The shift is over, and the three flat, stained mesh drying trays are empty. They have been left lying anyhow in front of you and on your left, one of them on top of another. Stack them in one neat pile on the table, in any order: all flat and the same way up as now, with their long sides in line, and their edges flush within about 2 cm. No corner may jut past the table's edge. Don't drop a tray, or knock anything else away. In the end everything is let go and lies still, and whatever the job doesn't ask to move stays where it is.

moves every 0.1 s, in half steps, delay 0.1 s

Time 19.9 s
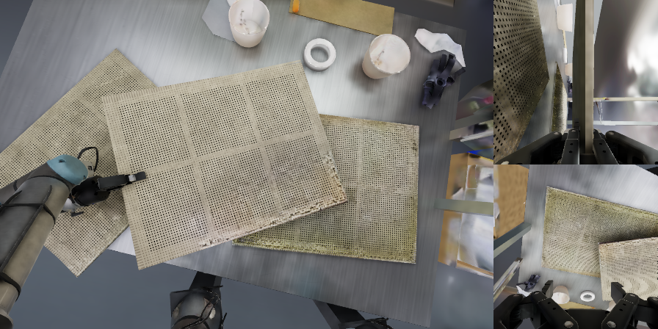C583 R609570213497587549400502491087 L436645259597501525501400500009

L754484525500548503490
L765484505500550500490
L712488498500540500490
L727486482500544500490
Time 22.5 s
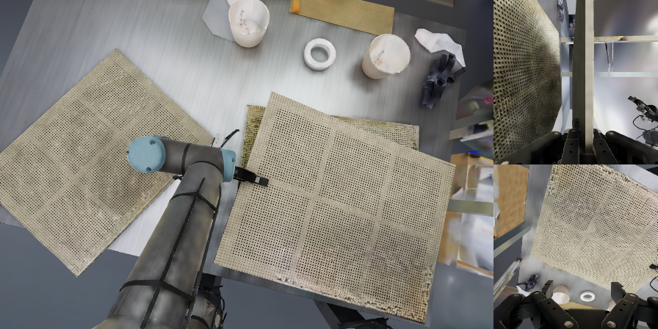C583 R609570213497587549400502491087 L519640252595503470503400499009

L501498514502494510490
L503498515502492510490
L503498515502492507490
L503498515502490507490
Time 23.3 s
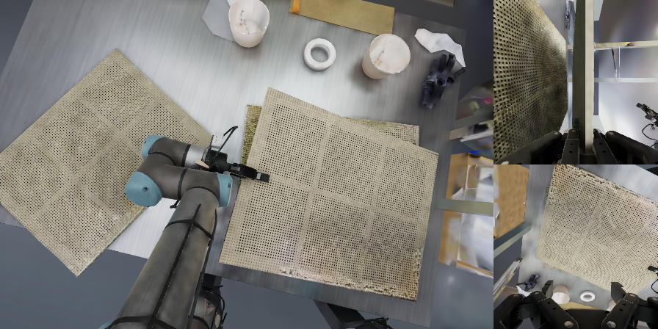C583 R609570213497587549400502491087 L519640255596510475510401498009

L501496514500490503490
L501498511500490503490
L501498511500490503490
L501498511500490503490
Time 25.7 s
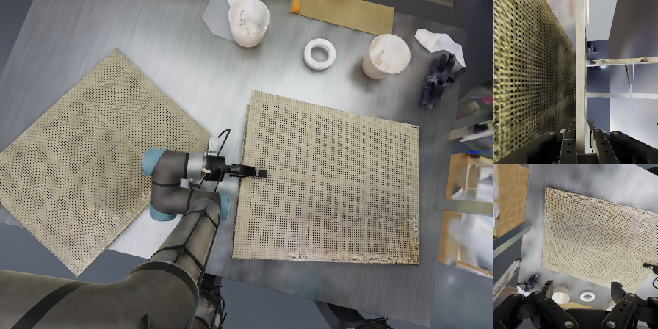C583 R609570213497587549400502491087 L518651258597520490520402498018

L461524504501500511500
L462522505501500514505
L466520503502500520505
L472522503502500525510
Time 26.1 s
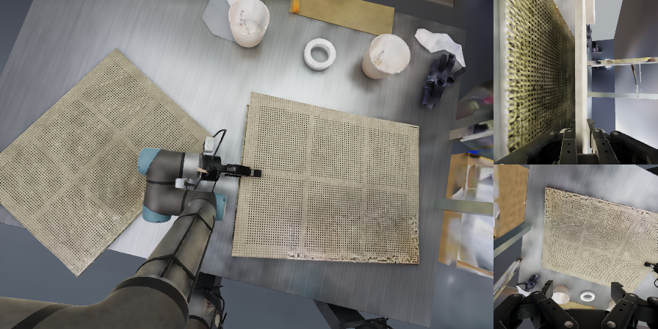C583 R609570213497587549400502491087 L514654259596526490525403497019

L480522502503500531510
L484524500503500534511
L489524501504500537510
L492526501504500539511
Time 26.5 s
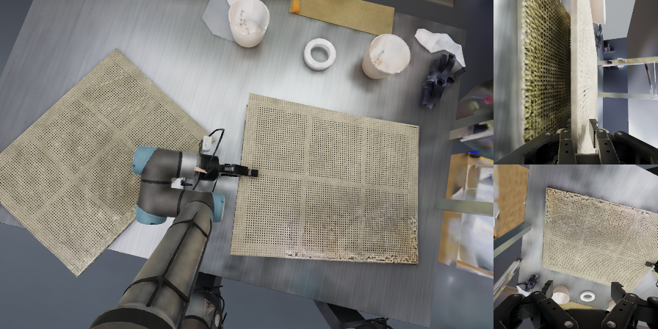C583 R609570213497587549400502491087 L512656259593536491536407496028

L492528501504500539509
L484530500505500535506
L477530502503500531500
L469532503502500525500
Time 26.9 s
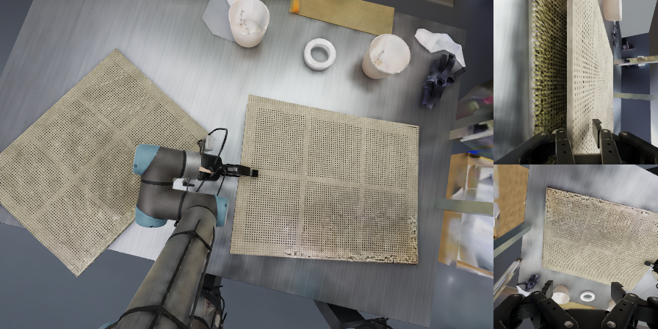C583 R609570213497587549400502491087 L511659259586550491550414495037

L466532503502500523500
L463532504500500518500
L461530504502500517500
L459528505501500511500
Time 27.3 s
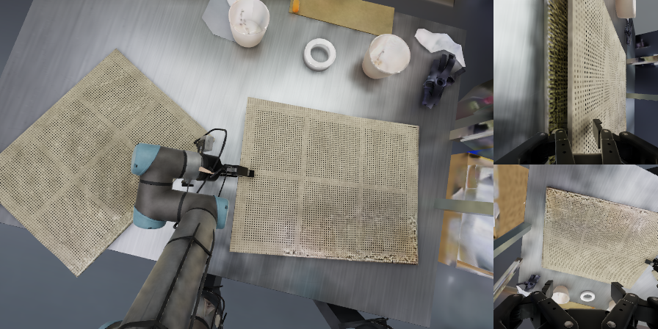C583 R609570213497587549400502491087 L507663259580559492559419494038

L458526507502500507500
L457520506
L455516507
L472510503
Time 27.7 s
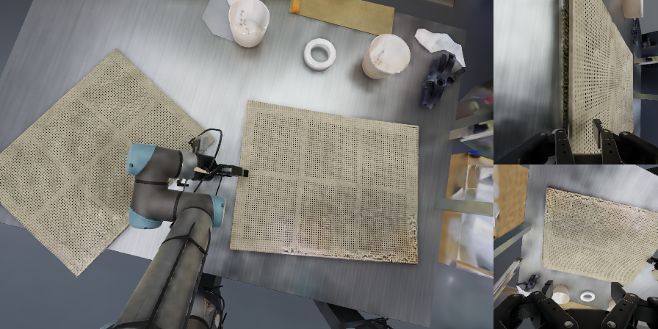C583 R609570213497587549400502491087 L502665260579561492561421494038

L490502502
L507502501
L520500498
L527500499
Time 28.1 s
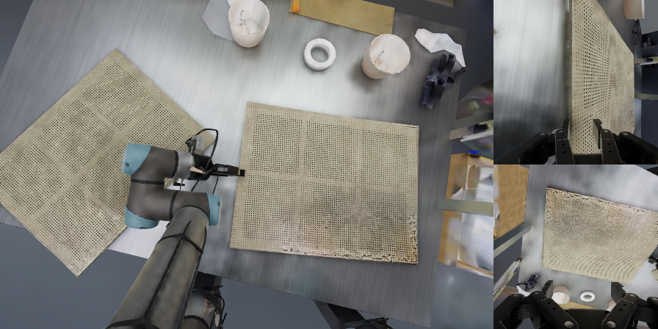C583 R609570213497587549400502491087 L501666260579561493561421494038

L531502497
L527504496
L524506496
L513506497
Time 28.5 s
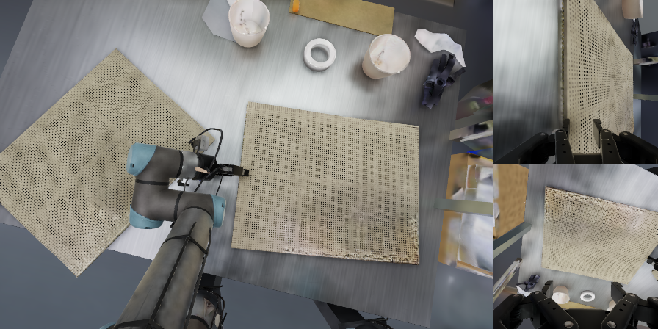C583 R609570213497587549400502491087 L504665260579561493561421493038

L503506497
L491504498
L483504499
L480502499
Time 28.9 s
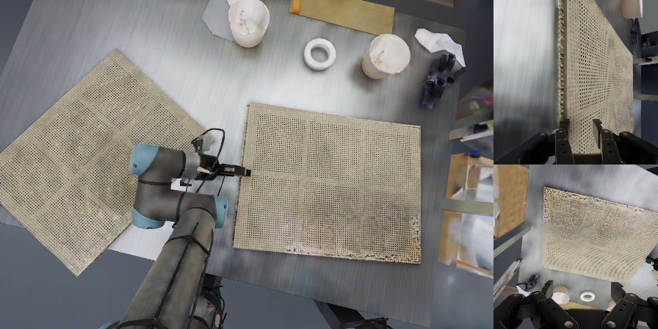C583 R609570213497587549400502491087 L505665260579561493561421494038

L473496501
L471488504
L471482504
L471476504
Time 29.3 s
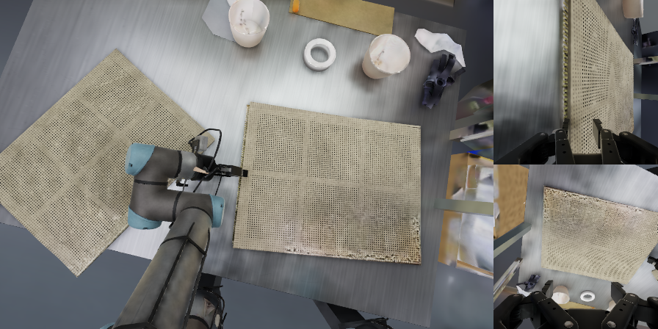C583 R609570213497587549400502491087 L502665260579561492561421494038

L473472504
L476468504
L482476503
L487482503
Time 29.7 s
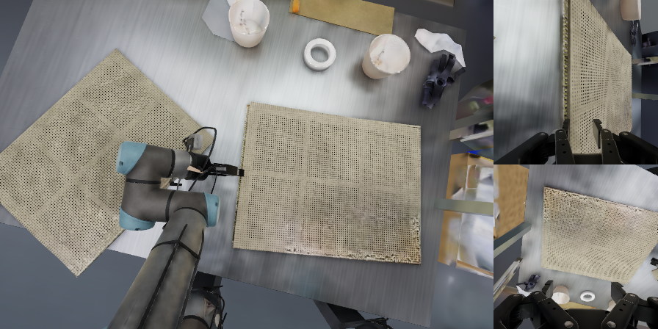C583 R609570213497587549400502491087 L499661260579561492561421494038

L493490502
L496496502
hold
hold
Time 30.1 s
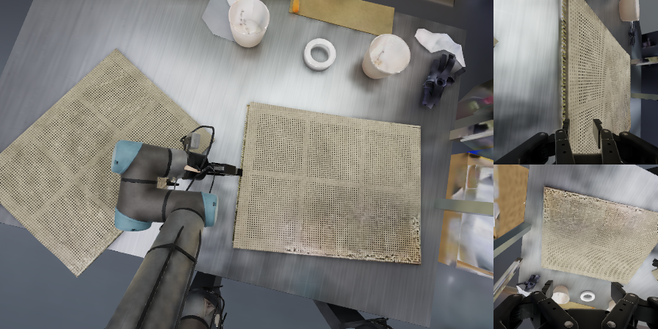C583 R609570213497587549400502491087 L498659260579561492561421494038

hold
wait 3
L496502502
L485502506
L467504515497498500500
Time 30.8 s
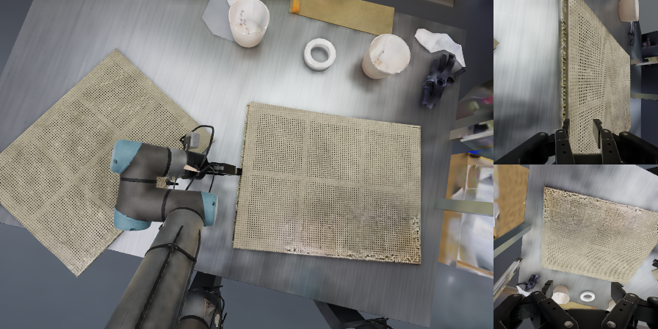C583 R609570213497587549400502491087 L498659261579561493561421493038

L443504523496496499500
L416502532494492498500
L389500538493490496500
L365498542491488495500
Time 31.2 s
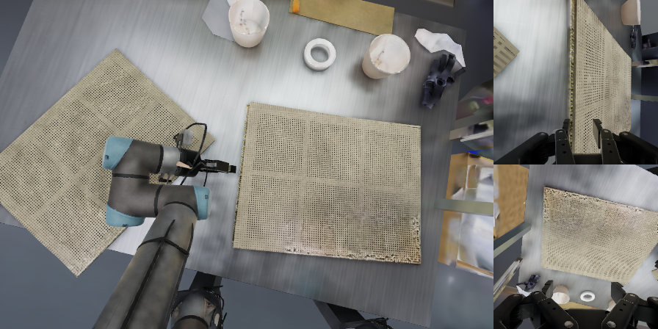C583 R609570213497587549400502491087 L492660263579561493561421495038

L339494541491484492500
L317488536492482491500
L297482527492480488500
L278476515491478485500
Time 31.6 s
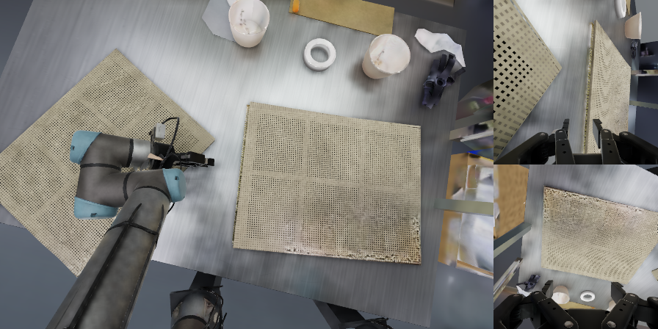C583 R609570213497587549400502491087 L470659269581559496559419503038

L264468500494476482500
L254458484494474479500
L248450466496472476500
L308458469497478482500
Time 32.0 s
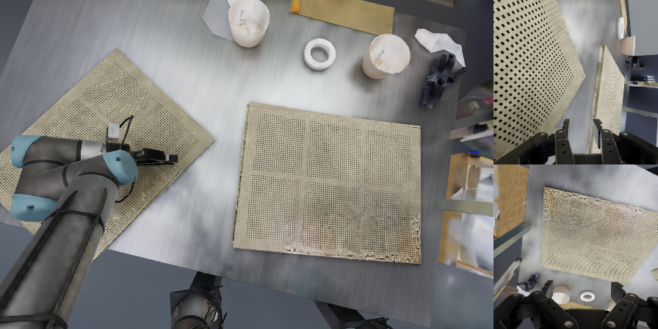C583 R609570213497587549400502491087 L446656269585553502553416510038

L307452455499476479500
L305444441502474478500
L290434421505470475500
L282424403506466474500
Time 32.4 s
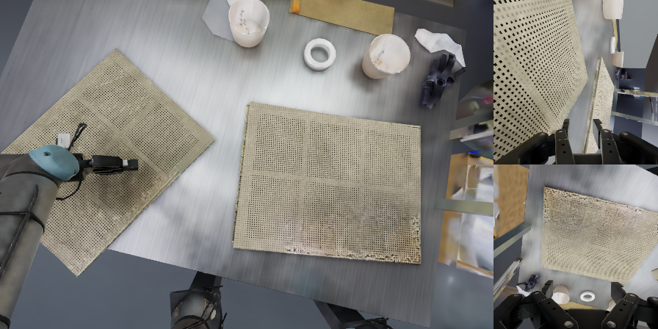C583 R609570213497587549400502491087 L418649263589545512543411516038

L283416389509464474500
L292412378510464472500
L304410373512464473500
L322410370513464475500
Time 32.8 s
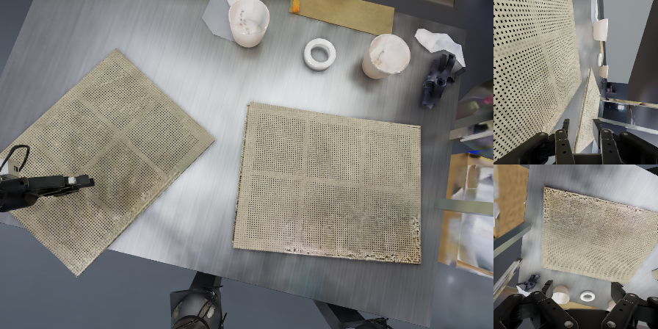C583 R609570213497587549400502491087 L394640252590535524532407518038

L341414372513466477500
L362420379514468480500
L382428388514470483500
L404438403511474486500
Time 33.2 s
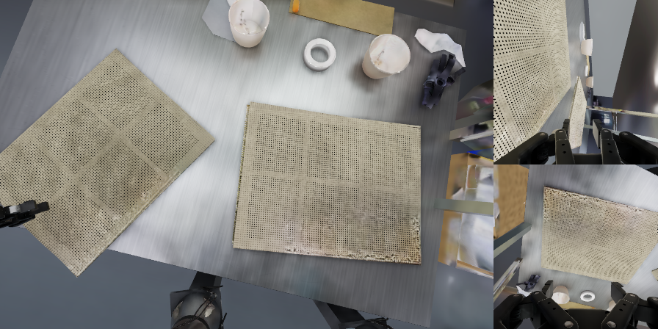C583 R609570213497587549400502491087 L374630237589525539520403517038

L425450421510478488500
L447462441508484491500
L466476462505490494500
L481486479503494497500
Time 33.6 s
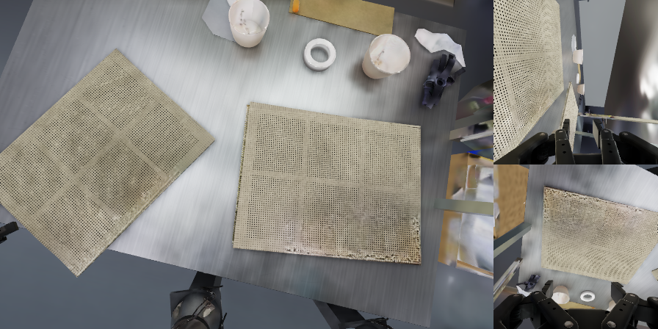C583 R609570213497587549400502491087 L365623226586518548513402514038

L490494490
L495498496
hold
hold
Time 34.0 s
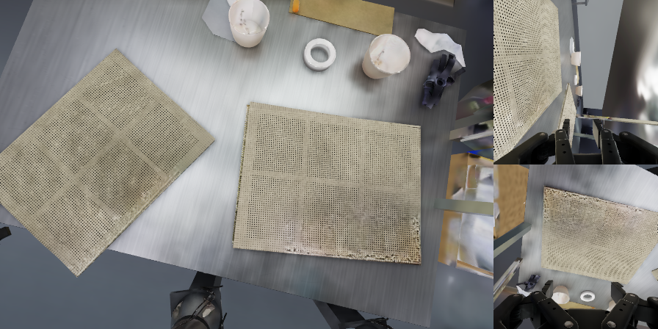C583 R609570213497587549400502491087 L363622224585517550512402513038

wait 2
L481526485503496497500
L436592442508484494500
L389674383516470487500
L398662391515472489500
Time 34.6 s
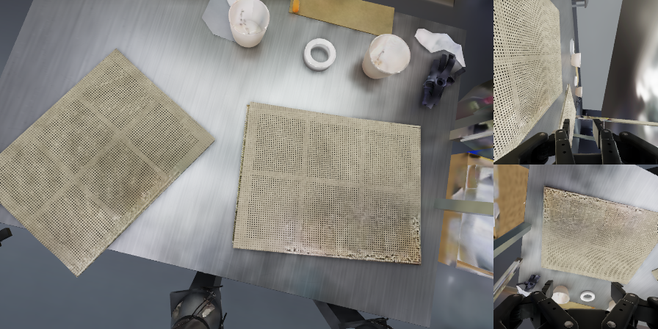C583 R609570213497587549400502491087 L360626222584516552511401512038

L387716345520460485500
L418666379516470490500
L425692355519464490500
L443670368518468491500
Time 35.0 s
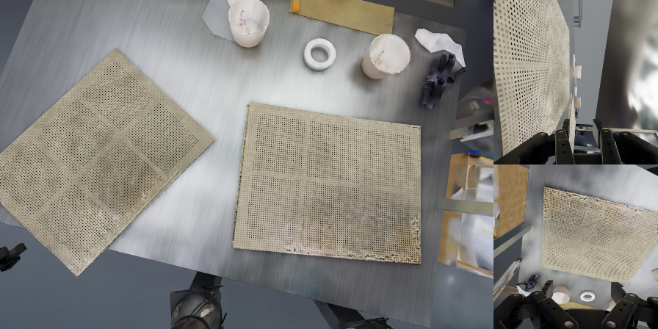C583 R609570213497587549400502491087 L347648207576507564504400506038

L462628399514476493500
L478586433509484495500
L489546463505492497500
L495522481
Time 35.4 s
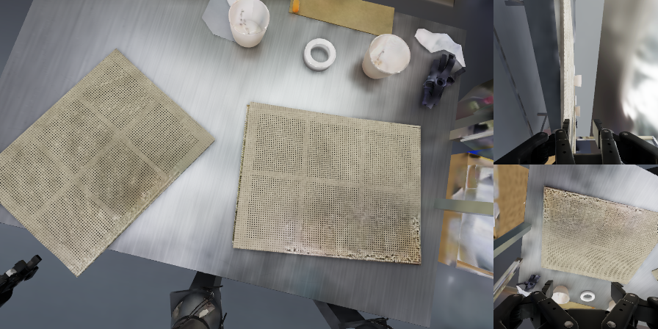C583 R609570213497587549400502491087 L341665194569501572500400501038

L498510490
L500504497
L501502498
hold
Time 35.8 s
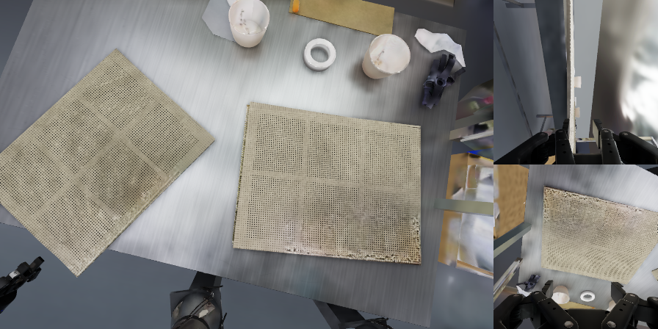C583 R609570213497587549400502491087 L341667192568500573500400500038

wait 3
L506506508
L511512515
L518516520
L521518525500498500500
L524518527
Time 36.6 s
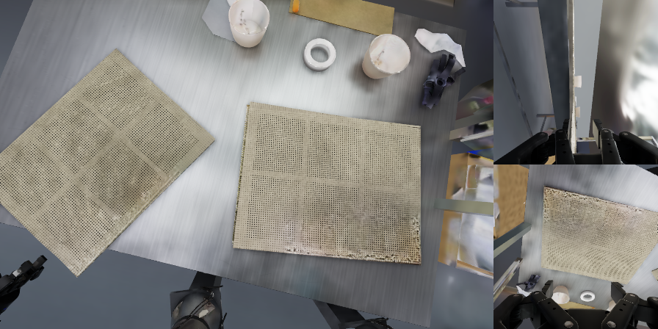C583 R609570213497587549400502491087 L342669193568500573500400500038

L524516530
L527512533500498500493
L527510533499498502493
L529508534499498502490
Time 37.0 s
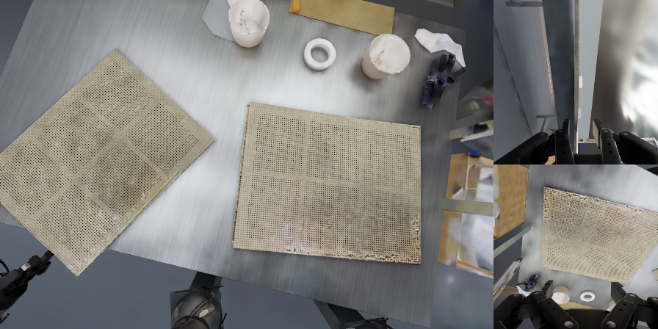C583 R609570213497587549400502491087 L345671196568499573500400500038

L529506534499500502490
L529504534500500500492
L527502533500500500494
L523500529
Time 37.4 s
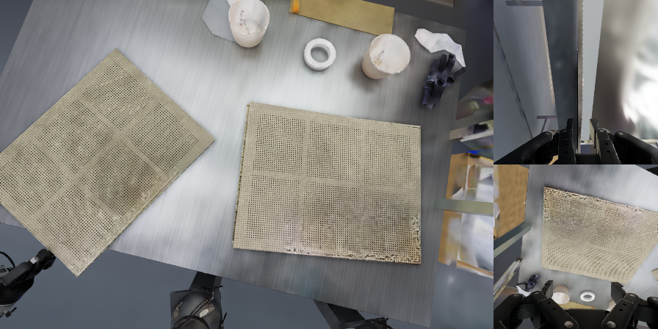C583 R609570213497587549400502491087 L349672200568500574500400500028

L519498524
L513496516500500500491
L507494511502500501492
L505494507502500501475
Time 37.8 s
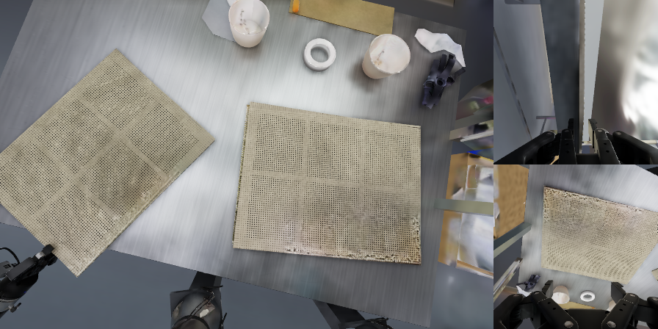C583 R609570213497587549400502491087 L351672203568500574500400500025

L502492504502500501475
L500494500500500500480
L498494499500500500483
L496494492500500500491
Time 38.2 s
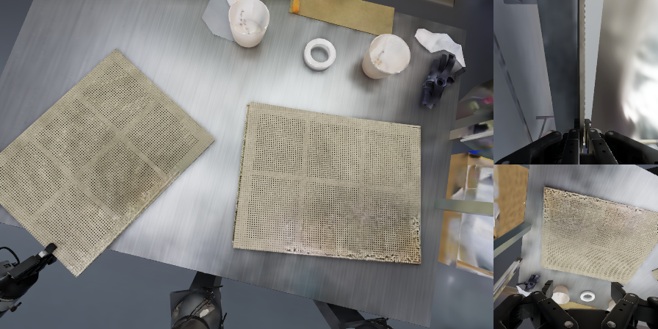C583 R609570213497587549400502491087 L352672203568500573500400500008

L495496488500500500491
L492496478500500500491
L490496471
L488498464
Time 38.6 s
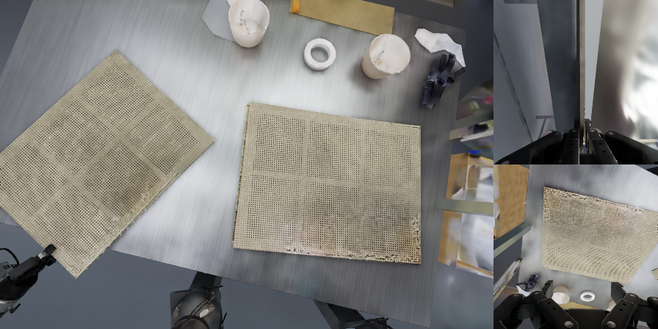C583 R609570213497587549400502491087 L351671202568500573500400500008

L487498459
L486500455
L484500453
L484500453
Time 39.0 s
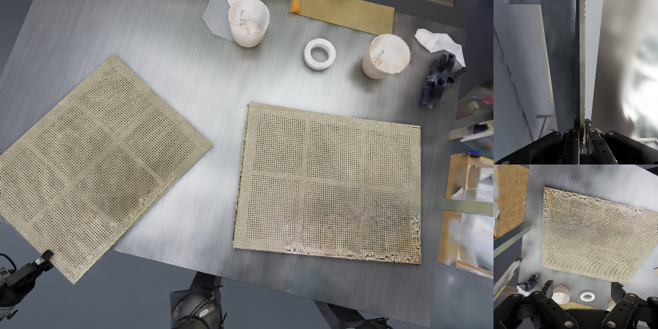C583 R609570213497587549400502491087 L350671197568500573500400500008

L484500453
L485500452
L485500452
L485500452
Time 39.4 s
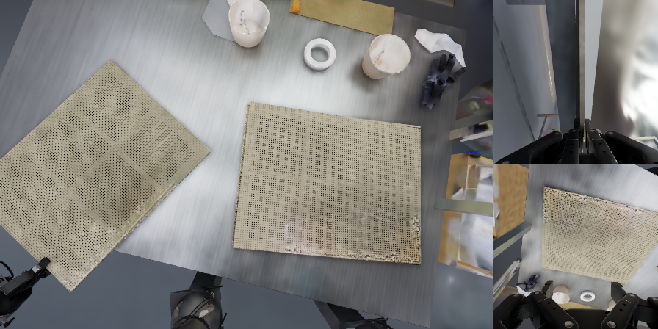C583 R609570213497587549400502491087 L348671192568500573500400500008

L485498452
L487498453
L486498455
L487500459
